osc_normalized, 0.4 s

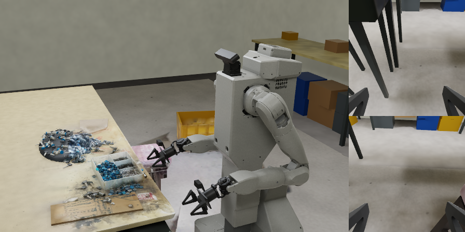R 453 -252 -144, 94 -1 -35, 0 -100 2, 89. L 444 255 -150, 93 2 -36, 1 -100 -1, 89. Base. Camera 1092 1667 877, -36 -87 -34, -93 38 0

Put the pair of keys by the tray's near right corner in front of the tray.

[0.000, 0.000, 0.000, 0.000, 0.000, 0.000, -0.98, 0.000, 0.000, 0.000, 0.000, 0.000, 0.000, -0.98, 0.123, 0.000, 0.000]
